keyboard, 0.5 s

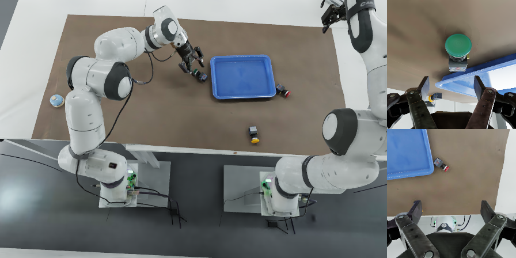R 529 695 618, 1 100 -7, 100 -2 -8, 88. L 35 1060 689, 53 73 -43, 62 1 78, 70. Camera 1127, 1 94 33, 100 -1 0

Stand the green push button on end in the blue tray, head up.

L> a1
